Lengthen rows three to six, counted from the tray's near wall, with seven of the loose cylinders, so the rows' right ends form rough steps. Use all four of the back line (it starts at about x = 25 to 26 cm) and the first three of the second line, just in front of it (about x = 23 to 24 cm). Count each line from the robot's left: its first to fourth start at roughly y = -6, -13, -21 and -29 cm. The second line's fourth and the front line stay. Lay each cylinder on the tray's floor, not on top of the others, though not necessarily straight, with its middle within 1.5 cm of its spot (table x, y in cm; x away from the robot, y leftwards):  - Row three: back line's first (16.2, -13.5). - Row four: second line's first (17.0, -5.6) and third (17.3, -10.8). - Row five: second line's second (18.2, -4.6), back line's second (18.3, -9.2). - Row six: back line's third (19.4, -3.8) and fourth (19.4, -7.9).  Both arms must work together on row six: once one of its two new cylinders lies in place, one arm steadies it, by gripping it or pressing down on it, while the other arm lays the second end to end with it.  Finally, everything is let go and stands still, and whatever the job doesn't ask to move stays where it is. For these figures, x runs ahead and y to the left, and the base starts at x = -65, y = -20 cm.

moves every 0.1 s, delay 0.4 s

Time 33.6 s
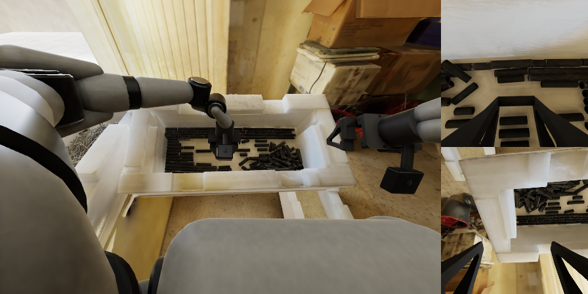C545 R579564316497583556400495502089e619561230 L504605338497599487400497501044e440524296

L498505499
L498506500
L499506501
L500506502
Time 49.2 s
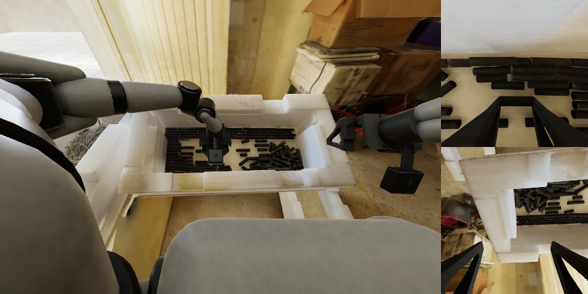C545 R579564316497583556400495502089e619561230 L497608339497600494400497497040e435524293

hold
hold
hold
L500504501
L499508502
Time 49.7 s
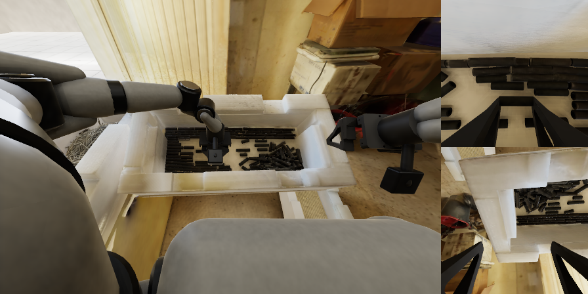C545 R579564316497583556400495502089e619561230 L497608339497600494400497498040e435524293

L498510502
L499509501
L500505500500499500507
L500503500500499500507
L500501501500499500505
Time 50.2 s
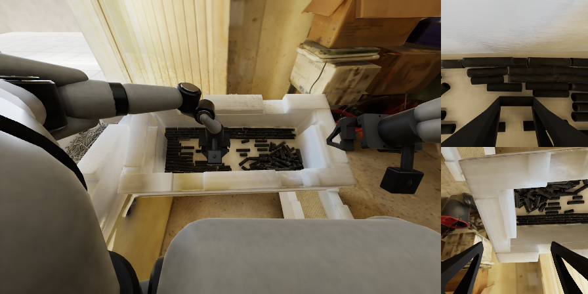C545 R579564316497583556400495502089e619561230 L496610340496600494400496498040e435525293

hold
hold
hold
L501495498
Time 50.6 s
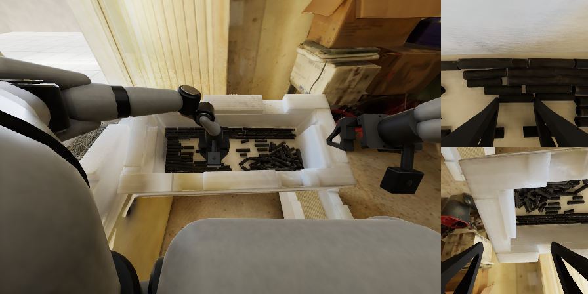C545 R579564316497583556400495502089e619561230 L496611340496600494400496498046e435526294

L501489495
L511485497503500500500
L518482503506500500500
L526484507507501501510
L532487510507501501510
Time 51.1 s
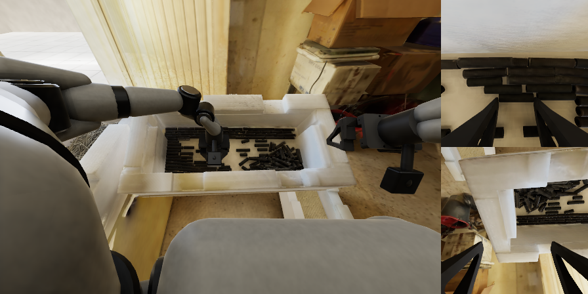C545 R579564316497583556400495502089e619561230 L496611340497600493400497498046e436526294

L537487511507501500506
L524490507505501500500
L524491509506501501500
L528492512507501501500
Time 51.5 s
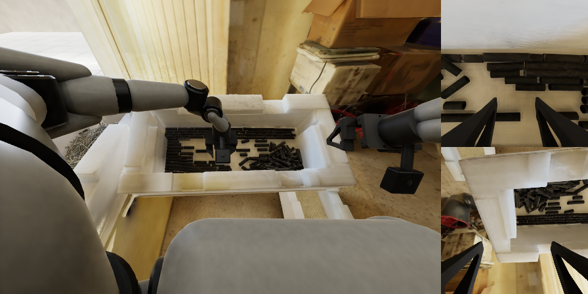C545 R579564316497583556400495502089e619561230 L503606341497600500400497496052e437523294

L536491514508501500500
L524492510506501500500
L521494511506500501500
L526494515507499501500
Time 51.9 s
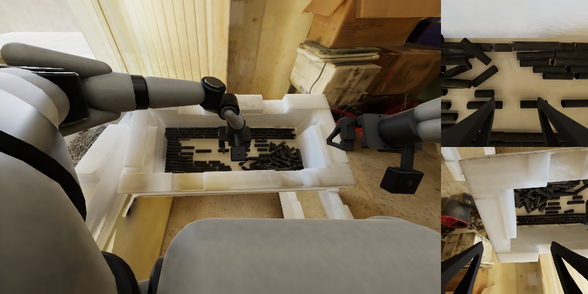C545 R579564316497583556400495502089e619561230 L514603344497600507400497497055e442524298

L535493516508500500500
L526494508505501500500
L520496508504500501500
L517497512505499501500
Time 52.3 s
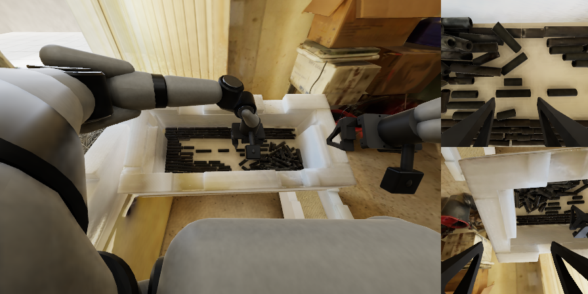C545 R579564316497583556400495502089e619561230 L525602349497599516400497497055e449525302

L519497512505500500500
L519497507504501500500
L514498507503500500500
L510498506
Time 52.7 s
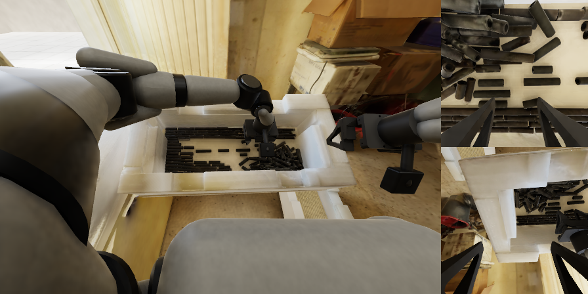C545 R579564316497583556400495502089e619561230 L535600353496597523400497497055e457527305

L508499505502499500500
L505499503
L502501502
L499503503
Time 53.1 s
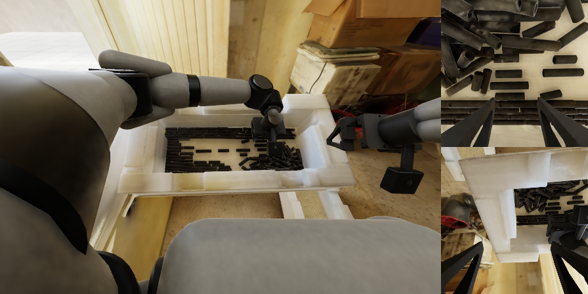C545 R579564316497583556400495502089e619561230 L542600356497596528400497498055e462528307

L499505504
L500505502
L501505502
L500503501
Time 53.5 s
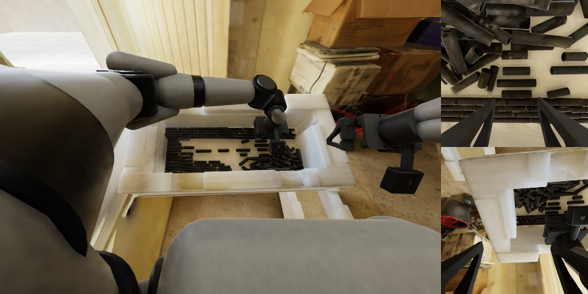C545 R579564316497583556400495502089e619561230 L543600357497595530400498497055e464529308

hold
hold
hold
hold
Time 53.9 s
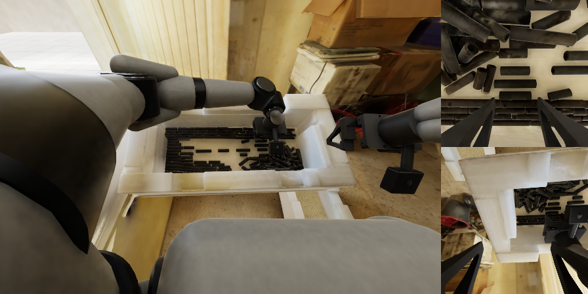C545 R579564316497583556400495502089e619561230 L543601358496595530400497496055e464530308

L501504501
L500507502
L500510502
L499511503
L500507502500501500485
L500503500500501500485
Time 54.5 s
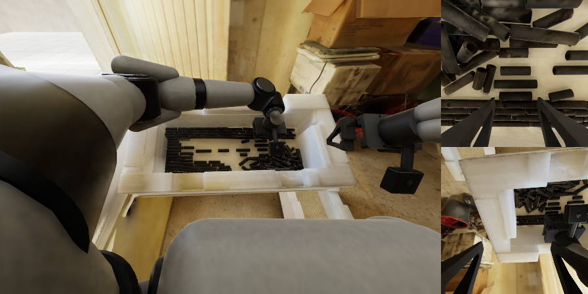C545 R579564316497583556400495502089e619561230 L543602359496595530400497496055e465530308

L500501500500501500492
hold
hold
hold
